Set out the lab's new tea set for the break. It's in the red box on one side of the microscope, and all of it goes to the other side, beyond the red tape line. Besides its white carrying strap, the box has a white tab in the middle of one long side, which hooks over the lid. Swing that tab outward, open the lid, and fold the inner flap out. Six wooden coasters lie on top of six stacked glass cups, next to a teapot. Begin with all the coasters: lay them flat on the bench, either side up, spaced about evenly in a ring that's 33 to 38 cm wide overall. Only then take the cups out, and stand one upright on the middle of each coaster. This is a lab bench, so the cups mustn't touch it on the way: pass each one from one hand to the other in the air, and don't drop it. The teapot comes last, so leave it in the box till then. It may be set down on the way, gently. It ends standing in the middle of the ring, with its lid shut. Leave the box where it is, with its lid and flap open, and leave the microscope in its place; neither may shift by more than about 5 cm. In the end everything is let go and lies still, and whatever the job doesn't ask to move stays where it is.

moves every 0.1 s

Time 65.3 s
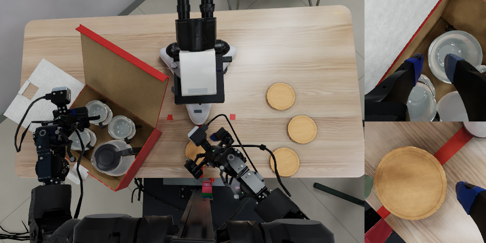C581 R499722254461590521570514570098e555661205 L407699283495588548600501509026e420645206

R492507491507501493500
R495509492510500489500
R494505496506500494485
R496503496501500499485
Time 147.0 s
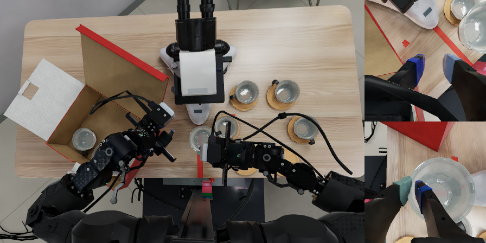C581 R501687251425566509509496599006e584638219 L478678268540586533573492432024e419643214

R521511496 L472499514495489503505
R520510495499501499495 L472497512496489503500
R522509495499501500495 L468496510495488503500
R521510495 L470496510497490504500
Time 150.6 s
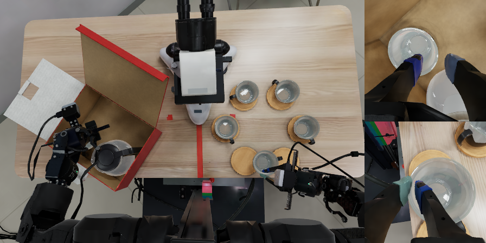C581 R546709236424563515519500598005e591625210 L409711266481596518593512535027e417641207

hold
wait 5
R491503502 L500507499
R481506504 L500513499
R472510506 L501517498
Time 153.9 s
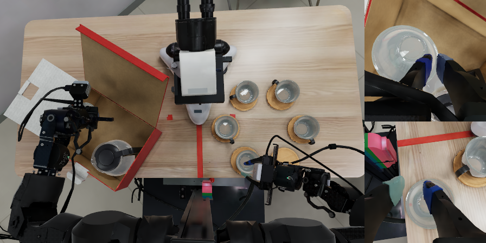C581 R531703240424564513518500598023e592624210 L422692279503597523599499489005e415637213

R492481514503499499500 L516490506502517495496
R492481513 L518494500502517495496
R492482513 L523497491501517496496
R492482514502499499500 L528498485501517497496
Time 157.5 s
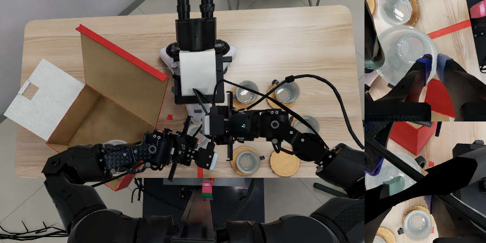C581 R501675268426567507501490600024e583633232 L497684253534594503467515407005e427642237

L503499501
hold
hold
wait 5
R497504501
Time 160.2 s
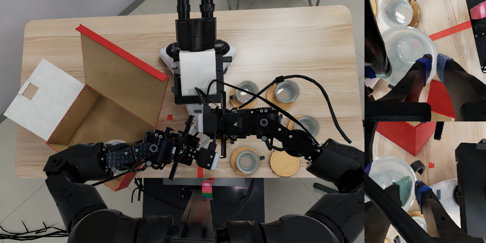C581 R498681269426567507501491600005e580636234 L498684253535594502466515407006e428642238

L499500500500500500514
L500500500500500500511
hold
hold
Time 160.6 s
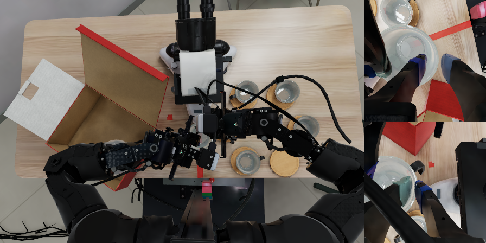C581 R498681269426567507501491600005e580636234 L498684253535594502465515407018e427641238

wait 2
L494492500
L488484499
R509504497500503500495 L481483500500498500500
R518509493501506501495 L478485500500496499500
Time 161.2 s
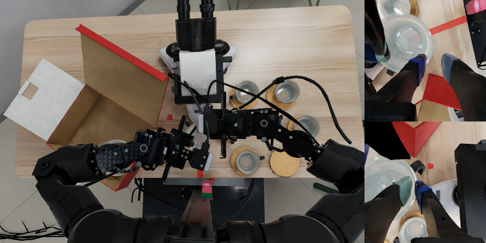C581 R499681269425566509503490599005e581635233 L493679253535594501467514407018e423638237

R529513489500508500495 L479491502498494500500e480479490
R534513488499509500495 L483496505497492500500e485482492
R530510489499508501495 L486499506498492500500
R532510489499508500495 L484501505497490500500
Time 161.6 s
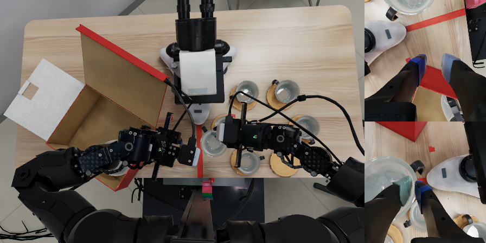C581 R510686265425565517514491599005e587630224 L486677254535594502476511404018e417631233

R534509488499509501495 L482502505497488500500
R535510488499509500495 L481503506497487500500
R535510488499509500495 L477504502498487499500
R536510488499509500495 L473504499498486499500
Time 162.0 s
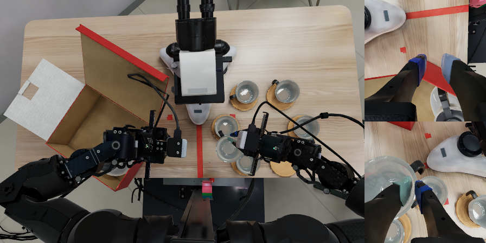C581 R523688261426562525526492596005e591623217 L478679255536593505493508401018e413627226

R538512488498509500495 L471505497498486501500
R538511488498509500495 L475505497499487500500
R539511488498509499495 L475507498499487500500
R538511489499508499495 L475507498499487500500
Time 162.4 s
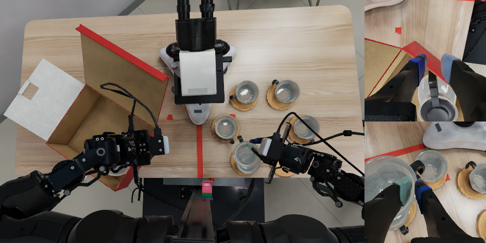C581 R536691257428561533537494593005e593617213 L469681254536593510511506401018e409619217

R538511489499508500495 L476508499498487500500
R539512488498509500495 L476510501498486501500
R539512488498509499495 L477511502498486501500
R538512488499509499495 L477511500498487501500
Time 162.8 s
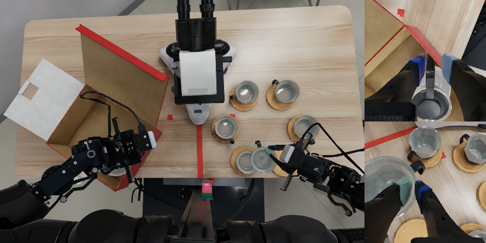C581 R549695253430559540547496588005e594614212 L460684255534593515529505404018e408614212

R539512488499509499495 L476512499498486501500
R538512488498509499495 L477512499498486501500
R537513489498509500495e499509492 L474511497498486500500
R537515488499509500495e498513491 L472510494499486500500
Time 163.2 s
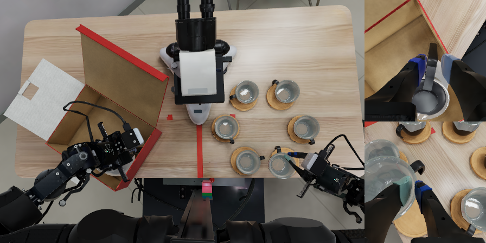C581 R564700249436560548558497581005e593616211 L451688255531593519546503411018e407610209

R534514489499509500495 L471510492498486501500
R531513489499508500495 L474510493498488501500
R527511493500507501495 L477509496499489500500
R522510493499505500495 L480507497499491500500
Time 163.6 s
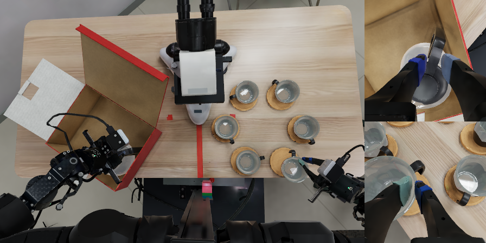C581 R575704246439559554566499575005e592622209 L443691253529593523559501419018e407606207

R518508494499504500495 L483506497499492501500
R515506495499504500495 L486505498499493501500
R509505496 L491503498499496500500
R507503497 L492502499499497500540
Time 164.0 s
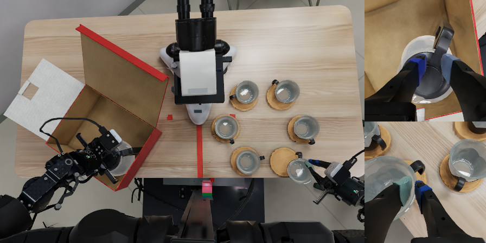C581 R580706245442559556569499572005e591625208 L439693252527593524565501424025e408605207

R507502497500502500495 L493502499499497501540
R508504497 L493503498499497501540
R507504496499502500495 L493503498500496500540
R508504497 L492503499500496500537
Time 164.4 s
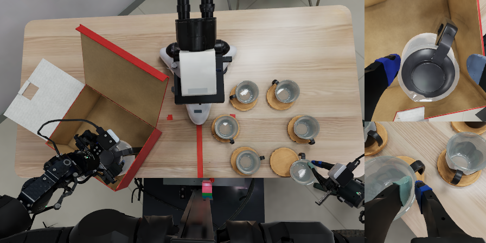C581 R582707244443559557571500571005e591627207 L437694252526593524567500426086e408605207

R508503497500502500495 L492502499499496501521
R505502498 L494501499499497501507
R502501499 L496501499
L497501499
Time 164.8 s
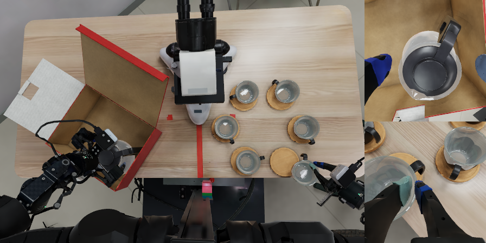C581 R584708244444559558572500570005e590628207 L436694252526593525569500427100e408604207

L497500500
L498500499
L498500500
L498500500
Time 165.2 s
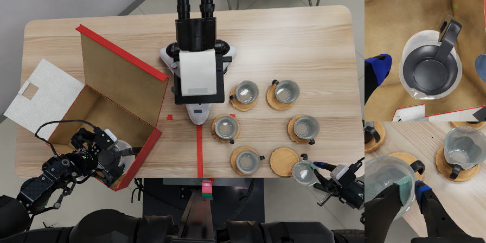C581 R584708244444559558572500570005e590628207 L435694252525594524569500428100e408604207

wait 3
R499500501500503500495 L499502499499501501500
R498501502500506500495 L499504499498503502500
R495503502499510500495 L500506500498503502500
R495503504500514500495 L502507500498503501500
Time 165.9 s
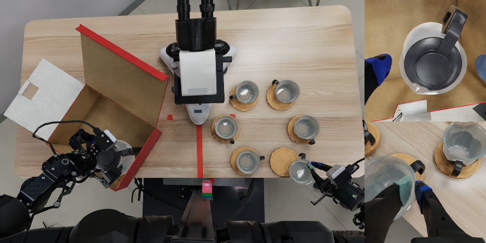C581 R582710244451559564580501560005e590628206 L433696250522595521568500427100e408605207

R493502505501515500495 L503508501498504501500
R493503504500516500495 L502509501499504502500
R493504505500516500495 L502511501
R493505506500516500495 L502512500
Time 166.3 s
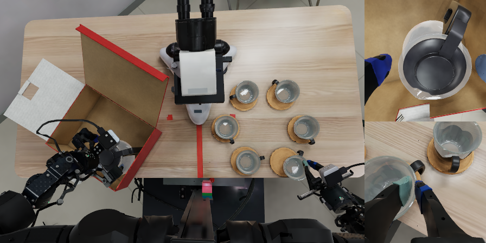C581 R581711246467559574591500540005e590627204 L433699251520596519566501425100e407608209

R492506506500514500495 L500513499
R492507505500513501495 L499512496
R493509504500509501495 L496511495
R495510504500505501495 L495510494
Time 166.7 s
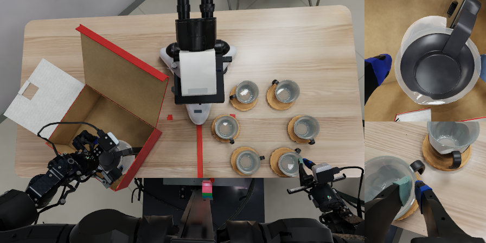C581 R578715247478559577596501526005e590629203 L431704249520596519566501425100e407610210

R499505504501502500514 L496509494
R502501503501501499513 L497508494
R502489503499499498510 L499506496
R501479501498498498500 L500504497
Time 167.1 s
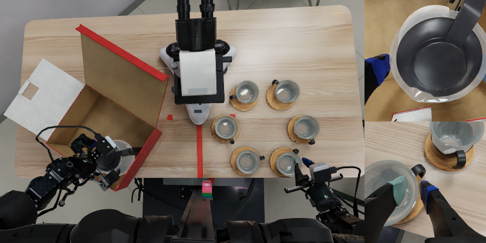C581 R577713248479559578597501526017e590628203 L429706247520596519566501425100e407611210

R496472501497495497500 L502503499
R489473499494493496500 L502502500
R477477501492491496500 L503501501500501499460
R470481502490489495500 L504501500500501499460
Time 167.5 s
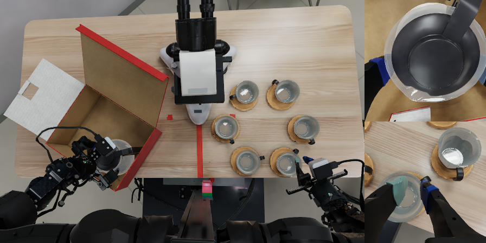C581 R572704247475568569594498535017e593616208 L428706247520596518566500425089e407611210

R476487503494492497500 L503501501500500499460
R476489505495491497500 L503496504501500499460
R471491505491489494500 L503492507501501500460
R474489508495491496500 L504493505
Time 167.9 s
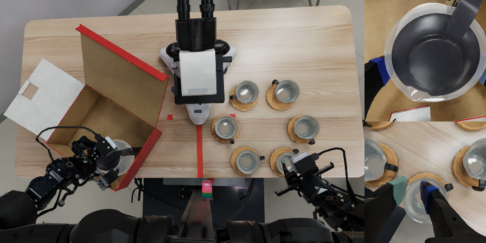C581 R561701247471577557588498548017e594610210 L428706246519597517566500425089e407610210

R473489509496491497500 L504489507
R470492506492489494500 L504486509
R475490509495491496500 L504489509501501499460
R474489508495491497500 L507481512501502499460
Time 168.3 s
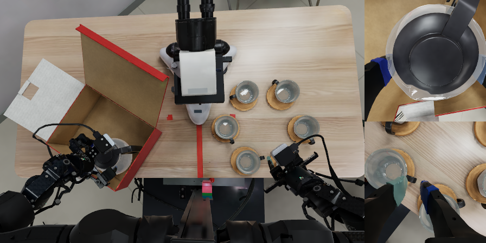C581 R552699248470584545581498559017e594610211 L428702248518597516565500424086e407608209

R470491505492489495500 L509471516502502499460
R472489508496491498500 L508474517503502499490
R475490507497493498500 L511474516503503499490
R478491503495492496500 L515470514502504499490e501486500
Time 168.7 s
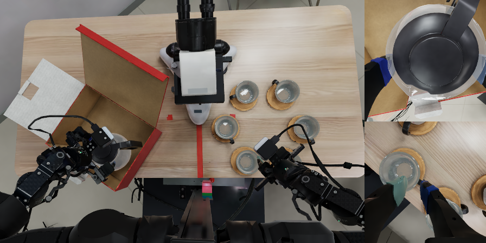C581 R543696249471590532573499568017e594614210 L430692253518597516564501423086e408605207

R471488505496491497500 L518464519503505498490e502485500
R482491506499495498500e496522496 L513476512502505499490
R486492505500497500500e496518496 L516478509502506499490
R491495500497497498500 L520474510502507499490
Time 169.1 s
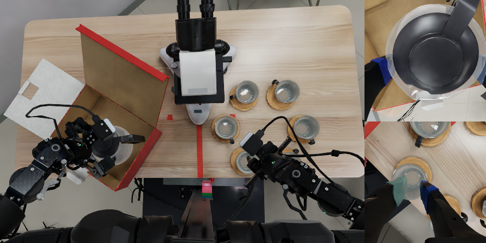C581 R536694250472592526568500573017e592622209 L435683256518597515560501420086e408601207

R487495499497496498500 L527467515504509497490
R491495504 L519477513504506498490
R496496503 L523481509503509497490
R500498501 L529479507502512497490
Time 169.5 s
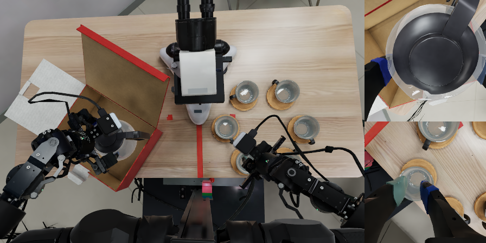C581 R533693250472593524566501575017e591626209 L441674260519597515551503414086e408603207

L530481508503511495490
L530488502502513495490
L532492495500516497490
L542493490499518494490
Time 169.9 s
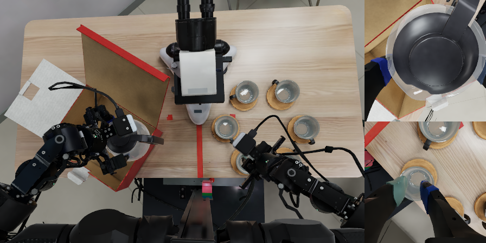C581 R533693250472593524566501575017e591626209 L451671259525596509535500406086e407611210

L543494488499519494490
L527496492500512496490
L529496496501510497490
L534498496500511498490
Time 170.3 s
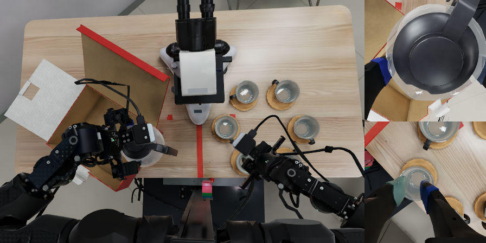C581 R533693250472593524566501575017e591626209 L462670255527596503519497402086e409621216

L539497496500510495490
L536503499500508496490
L534510504501508499490e517521530
L534509504500507497490e516514529
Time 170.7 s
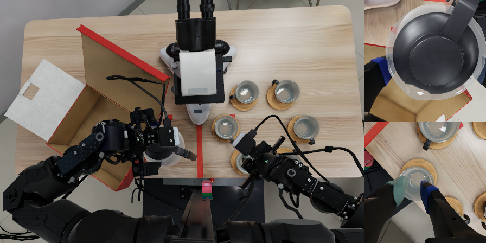C581 R533693250472593524566501575017e591626209 L475673255529596498508495400086e415633226

L528515502501506498490
L526522504502504498490
L526524500500504498490
L525526494500504498490e513510510
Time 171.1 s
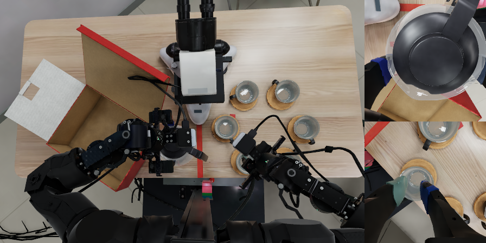C581 R533693250472593524566500575017e591626209 L483683256529596498503497400086e421639231

L523528491501503498490e511509508
L521529489501503500490
L517517492
L517517492501502498490
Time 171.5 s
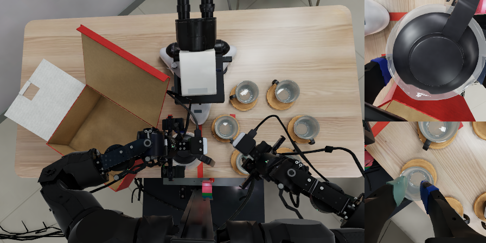C581 R533693250472593524566500575017e591626209 L489693253527596499500498400086e425643232

L517524492502502498490
L519527488501502499490
L516523489
L514518493
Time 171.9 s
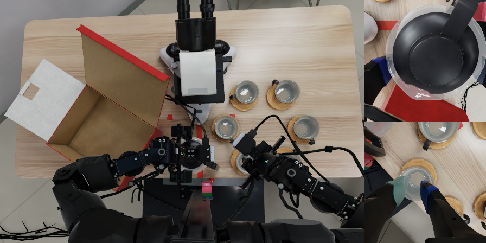C581 R533693250472593524566500575017e591626209 L493704249526597499499499400086e429648230

L509514499501501498490e510514488
L508512498e509514486
L508506498500501498515
L502503499500501500515
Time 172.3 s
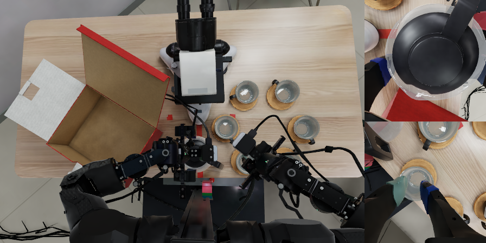C581 R533693250472593524566500575017e591626209 L495707250528596501499501400093e431652227

L500503499500500501512
L503500500
L503499500
L503499500
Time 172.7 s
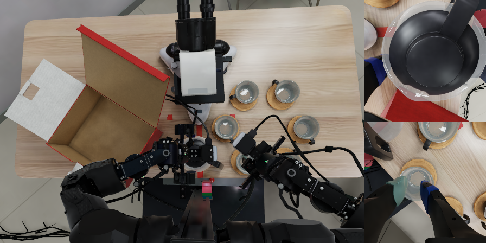C581 R533692250472593524566500575017e591626209 L495708250527596500499501400100e431652227

L502499500
L492499500
L481498500
L474495500
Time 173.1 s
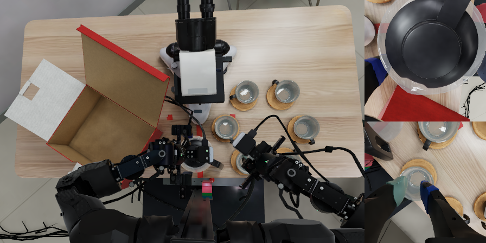C581 R533692250472593524566500575017e591626209 L491707249528596500498501400100e428650226

L476491501501499500500
L481479500501496498500
L480471499501493498500
L488479500501495499500
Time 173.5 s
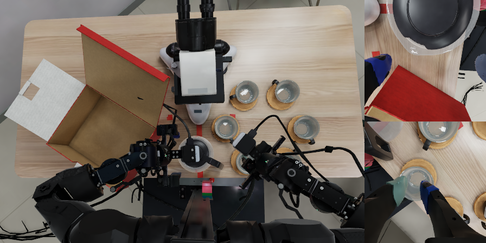C581 R533692250472593524566500575017e591626209 L484700249529596503504502400100e420643222

L486484502500493498500
L480482505499489495500
R489502504499500500540 L472482510500484495500
R479505508499499501540 L473484510500482494500
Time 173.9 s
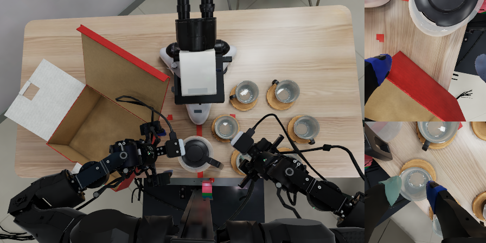C581 R531693251473593524565500576040e589630210 L476693251536593507521499402100e414634218

R467504511499499503540 L478487510500485496500
R465505508498500501540 L482490512501487498500
R461503508499500502537 L486490513501488497500
R461501504499500501522 L484491514501488498500
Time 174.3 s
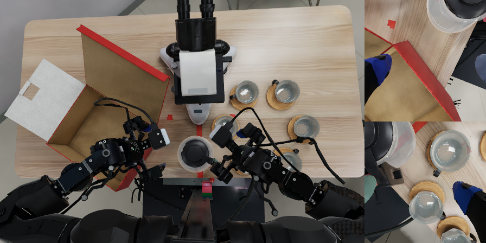C581 R518694255471593523565501576095e579645215 L470689255539591514538498407100e410626214

R462499501499500500507 L484492516502487498500
R460497499 L484492517502487499500
R473499499 L488495511502492500500
R476501498 L489494510502492499500
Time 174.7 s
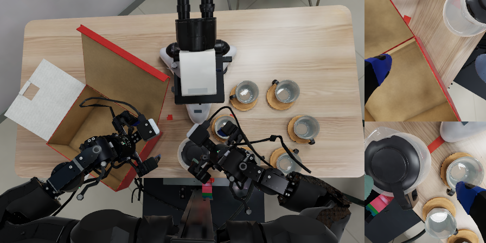C581 R505693255471593523566502576098e568653220 L466686260539590521550499414100e409622213

R476504497500500499500 L488493510502491499500
R472503495 L487494511502492500500
R479503495 L490495509501493500500
R484503497 L491496508501494500500
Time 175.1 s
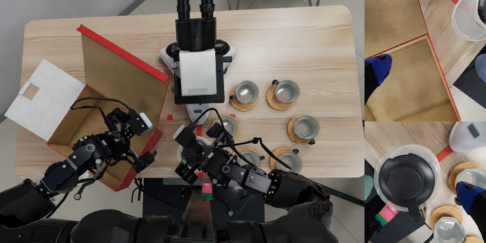C581 R496693254471593523566501576098e561657223 L462684263538589526559499419100e408619212

R490503498 L493497505501496500500
R491503498500500500500 L494497504501497500500
R492503498 L495497504501497500500
R490503497 L494497505501496501500
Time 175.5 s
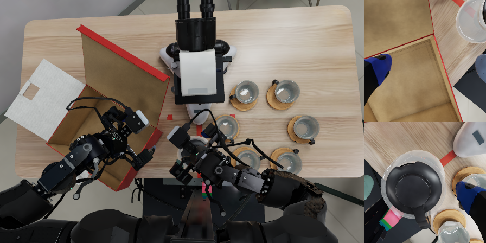C581 R493694254471593524566501575098e558658223 L461683265537588529562500421100e408618212

R492503497 L494498504500496501500
R492503497500500499500 L495497504500497500500
R492503497e493500506 L494497504501497500500
R493502497e496500506 L494498504
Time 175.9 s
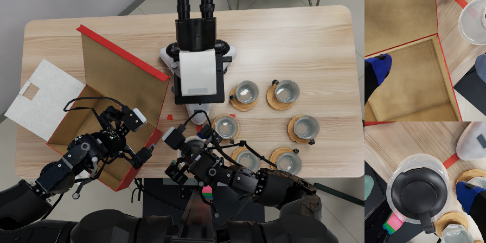C581 R490695254472593525566500575098e556659224 L460683266537588530564499423100e408617211

R497502499 L496499502
R498501498 L497499502
R498501498 L498499501
R498501498 L498499501
R498501497 L498499501
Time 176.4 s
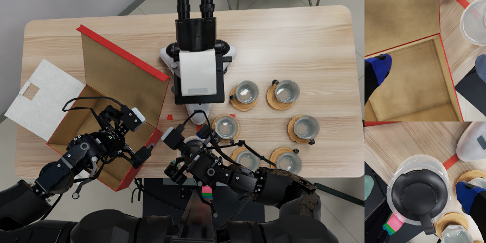C581 R490695254472593525566500575098e555658225 L459683266536588531565500424100e408617211

R499501498 L498499501
hold
hold
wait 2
R502507502
